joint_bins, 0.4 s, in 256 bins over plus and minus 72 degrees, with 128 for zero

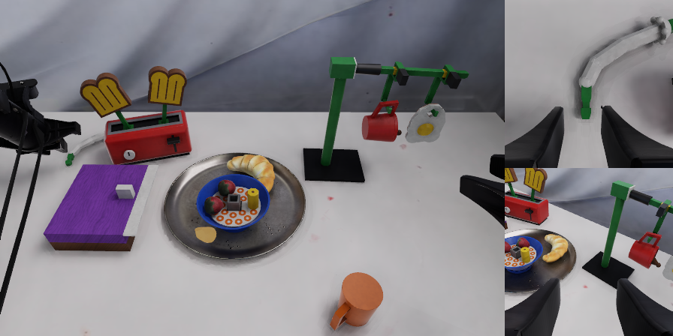R joints -25 53 -24 81 57 -111, 265 -249 247, 82 47 -32, 53 -84 10, 41. L joints 10 130 -99 -11 34 11, 554 399 62, 52 3 -85, 15 -99 6, 27. Camera 17 -5 497, 73 0 -68, -1 -100 -1

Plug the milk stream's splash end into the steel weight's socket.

128 128 128 128 128 128 108 128 128 129 128 127 128 70
